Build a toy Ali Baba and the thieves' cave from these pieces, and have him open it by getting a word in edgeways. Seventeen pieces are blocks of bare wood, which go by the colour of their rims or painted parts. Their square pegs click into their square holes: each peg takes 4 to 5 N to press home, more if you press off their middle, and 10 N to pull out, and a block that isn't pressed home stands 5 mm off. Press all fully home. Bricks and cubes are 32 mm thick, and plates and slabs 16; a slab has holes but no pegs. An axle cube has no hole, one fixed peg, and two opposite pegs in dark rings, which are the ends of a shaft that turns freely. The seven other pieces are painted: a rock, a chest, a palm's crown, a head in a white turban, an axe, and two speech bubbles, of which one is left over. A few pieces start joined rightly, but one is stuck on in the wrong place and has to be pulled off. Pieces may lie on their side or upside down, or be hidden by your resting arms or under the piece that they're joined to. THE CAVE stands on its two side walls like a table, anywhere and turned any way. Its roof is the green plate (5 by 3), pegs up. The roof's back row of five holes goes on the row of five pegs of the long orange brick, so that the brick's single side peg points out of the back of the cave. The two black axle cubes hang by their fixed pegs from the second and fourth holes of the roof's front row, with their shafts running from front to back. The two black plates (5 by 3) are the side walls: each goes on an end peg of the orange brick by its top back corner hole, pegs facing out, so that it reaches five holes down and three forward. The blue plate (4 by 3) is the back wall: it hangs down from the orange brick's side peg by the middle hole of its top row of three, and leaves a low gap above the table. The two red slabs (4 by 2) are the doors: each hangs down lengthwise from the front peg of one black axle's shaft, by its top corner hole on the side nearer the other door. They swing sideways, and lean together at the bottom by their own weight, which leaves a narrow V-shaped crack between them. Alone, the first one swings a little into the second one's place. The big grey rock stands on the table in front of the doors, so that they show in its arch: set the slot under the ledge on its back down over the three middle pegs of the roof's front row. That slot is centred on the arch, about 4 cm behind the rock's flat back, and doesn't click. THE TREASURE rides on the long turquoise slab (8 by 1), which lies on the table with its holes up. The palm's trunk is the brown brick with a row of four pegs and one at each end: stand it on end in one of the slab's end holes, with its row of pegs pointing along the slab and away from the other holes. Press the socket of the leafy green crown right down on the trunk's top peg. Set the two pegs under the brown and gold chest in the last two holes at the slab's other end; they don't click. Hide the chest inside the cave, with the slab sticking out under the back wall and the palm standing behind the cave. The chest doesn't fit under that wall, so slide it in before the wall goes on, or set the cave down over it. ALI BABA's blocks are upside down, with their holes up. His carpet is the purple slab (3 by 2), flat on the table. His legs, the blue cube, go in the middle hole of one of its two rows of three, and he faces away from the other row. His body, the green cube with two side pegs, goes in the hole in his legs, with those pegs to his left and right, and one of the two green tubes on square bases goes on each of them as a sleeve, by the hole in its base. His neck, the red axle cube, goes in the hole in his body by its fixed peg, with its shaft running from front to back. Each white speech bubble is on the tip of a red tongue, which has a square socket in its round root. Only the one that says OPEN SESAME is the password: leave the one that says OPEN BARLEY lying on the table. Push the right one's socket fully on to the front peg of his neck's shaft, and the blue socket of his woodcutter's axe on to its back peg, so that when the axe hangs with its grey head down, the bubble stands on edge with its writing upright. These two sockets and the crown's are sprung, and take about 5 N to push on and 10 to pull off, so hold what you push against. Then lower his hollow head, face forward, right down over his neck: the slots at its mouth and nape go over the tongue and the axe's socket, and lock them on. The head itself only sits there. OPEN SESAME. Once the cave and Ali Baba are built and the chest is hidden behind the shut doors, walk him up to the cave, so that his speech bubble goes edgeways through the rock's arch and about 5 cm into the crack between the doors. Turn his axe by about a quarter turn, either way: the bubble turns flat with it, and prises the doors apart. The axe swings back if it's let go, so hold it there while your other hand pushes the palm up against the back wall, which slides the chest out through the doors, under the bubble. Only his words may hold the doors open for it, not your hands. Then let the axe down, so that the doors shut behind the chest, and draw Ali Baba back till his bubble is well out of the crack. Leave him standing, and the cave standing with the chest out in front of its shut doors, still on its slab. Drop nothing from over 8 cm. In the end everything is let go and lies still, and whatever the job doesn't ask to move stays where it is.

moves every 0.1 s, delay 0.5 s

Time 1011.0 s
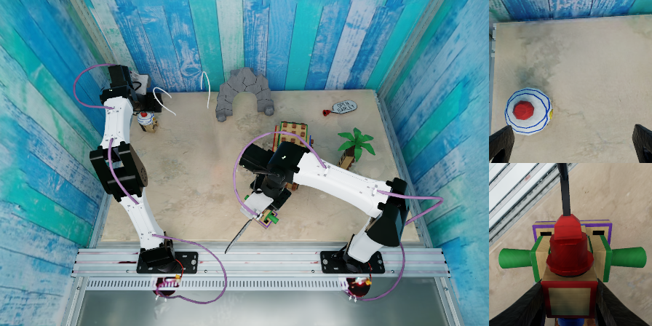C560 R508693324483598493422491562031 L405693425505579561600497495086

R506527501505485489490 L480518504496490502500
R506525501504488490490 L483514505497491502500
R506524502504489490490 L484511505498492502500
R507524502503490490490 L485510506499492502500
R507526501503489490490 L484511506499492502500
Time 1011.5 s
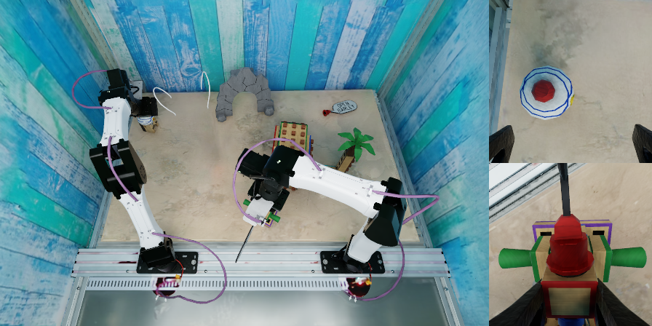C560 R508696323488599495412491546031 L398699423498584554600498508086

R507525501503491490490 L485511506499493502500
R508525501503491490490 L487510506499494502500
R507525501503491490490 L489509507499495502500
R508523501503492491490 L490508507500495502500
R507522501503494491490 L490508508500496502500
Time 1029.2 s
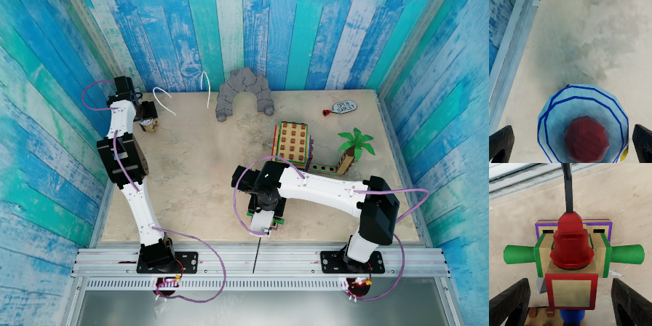C560 R511709322501600499404501526055 L389717430485587548596500530087

L499497501
L499497501
L499497501
L499498501
L499497501
L499497501
L499497501
L499498501
L499497501
L499497501
L499498501
L499497501
L499497501
L499497501
L499498501
L499497501
L499498501
L499498501
L499498501
L499498501
L499498501
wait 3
L499500500500500500460
L499500500500500500460
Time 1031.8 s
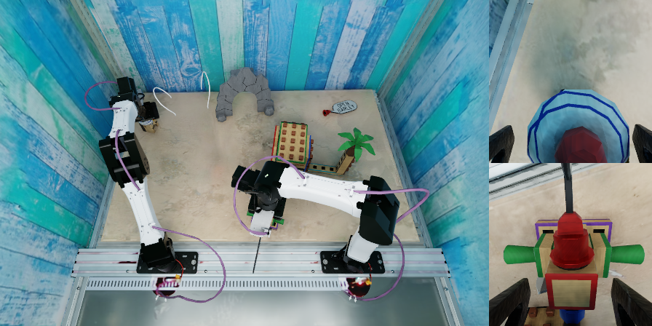C560 R511709322501600499404501526055 L389719431485587547596500529087

L499501499500500500460
L499501499500500500460
L499501499500500500460
L499501499500500500460
hold
hold
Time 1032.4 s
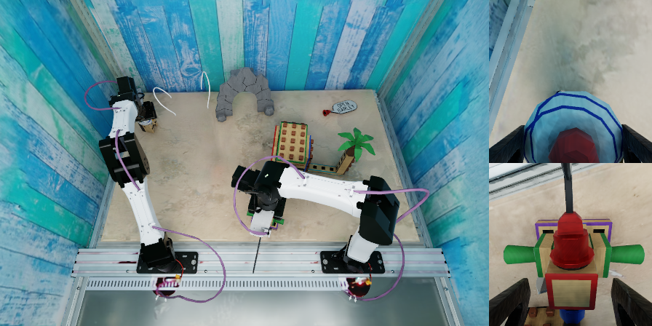C560 R511709322501600499404501526055 L389718432485587548596500529067

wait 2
R500490500 L500491499
R500480500 L500480499
R499472497499502500500 L501468498
R500472493498503500500 L501459497
R500479484494508502500 L511461488498503501490
R498484478491512504500 L521470478496507502490
R498489479491511504500 L522483475494507501490
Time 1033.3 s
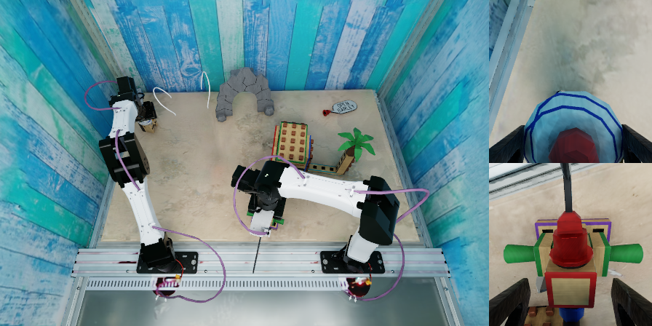C560 R510707323500600500404500526055 L389718432485587548596500529067

R495488479490512505500 L529471473496510503490
R494487480490514507500 L532457474500512504490
R493486479489515508500 L535451471502513505490
R494484479488516509505 L538452469502514505490
R495485480487516509505 L539457469502515505490
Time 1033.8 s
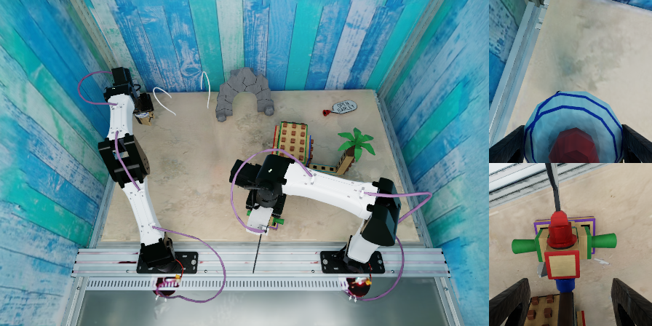C560 R509699320496600499405496531055 L390708432485586550596500528067

R495486481487516509500 L539462469501515505490
R496491485489513507500 L529471475501512504490
R496493487489513507500 L529473475501511504490
R497494488488514507500 L532474471501512504490
R497493489488515508500 L537472468501514504490
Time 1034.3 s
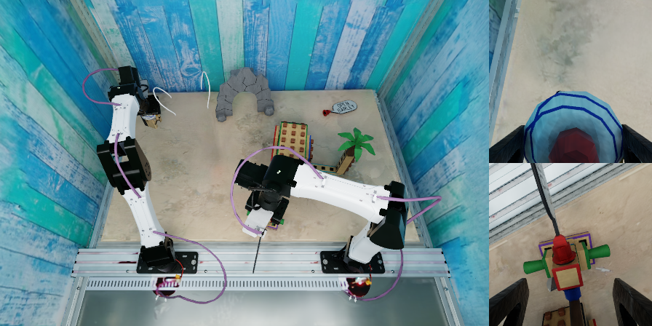C560 R507692314485598491412491547060 L403698423489586550599504515067

R496494492490512507500 L530471474502512504490
R496493493489513508500 L529472474503512504490
R496494495489514508500 L530477469501512503490
R497492496488515509500 L535480464500513503490
R495493497490513508500 L529479472501511503490
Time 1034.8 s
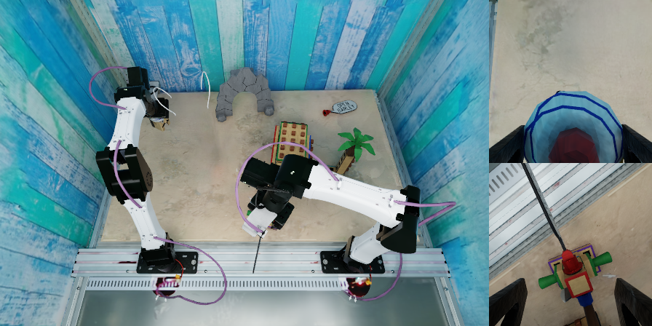C560 R508688310477596486420489559060 L414694416493586551600507503067

R495493498489513509500 L529479470501512503490
R496494499489513509500 L529482466500512503490
R498493500488515510500 L534484460500514503490
R496494500490512509500 L527485467500512503490
R496493500489512509500 L527485466500512503490
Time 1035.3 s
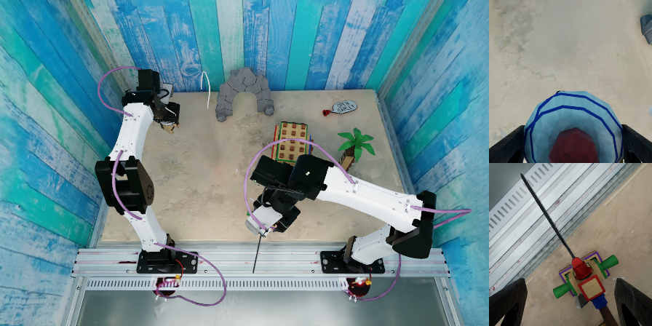C560 R510683307467592482431489572060 L428688408498585553599509488067

R496494501489513510500 L527487465500512503490
R498494503488514511500 L532489459499514503490
R497494502490511510500 L525488465499512503490
R496493503490511510500 L523488464500512502490
R496494504490512510500 L523491462499512503490
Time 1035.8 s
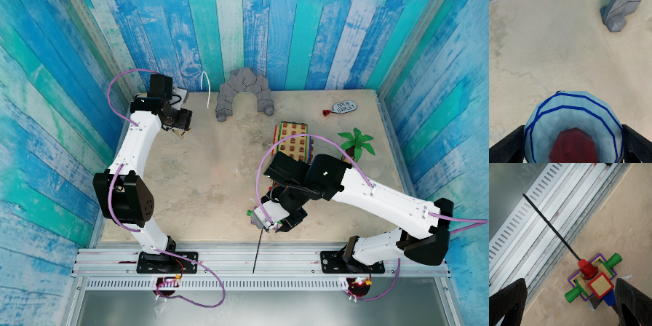C560 R512680306458588480442491581060 L438684400503584554597511476067

R499495505489514511500 L529493456499514503490
R497495504491511510500 L523491464499512502490
R497495505490511511500 L520492463499512502490
R497496507490511511500 L520494461499512502490
R500497508489513512500 L526496454498515503490
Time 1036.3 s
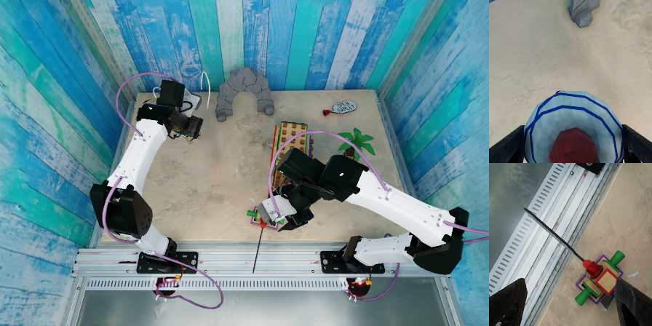C560 R515678307448583479456495590060 L450683390510584553592513463067

R497496506491510511500 L520495461499513502490
R498496507491510511500 L517494461499512502490
R498498509491511511500 L516496459498513502490
R501500511490513512500 L522497453498515503490
R499499508492509511500 L517497460498513502490
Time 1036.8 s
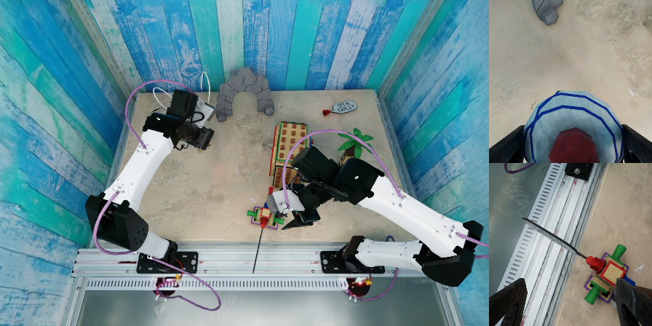C560 R518677308439577481469499595060 L461681380516584552586514450067

R499499509493509512500 L514498460498513502490
R499501511492510512500 L513499458498513502490
R503504513491512512500 L518499451498516502490
R500501511493509511500 L512498459498513502490
R500502512494509511500 L510497460498512502490
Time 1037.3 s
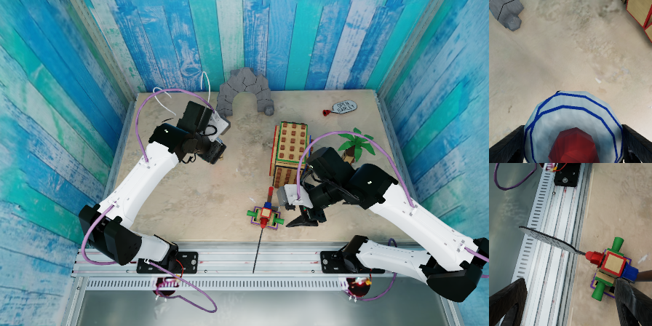C560 R523677310430570486486507599060 L473680367525584548575514435067

R501505513493509512500 L510499459497513502490
R505509516492512512500 L515500451496515502490
R502505513494508511500 L508500459497512502490
R502506513494508512500 L507500459496512502490
R504509515494509512500 L507500458496512501490
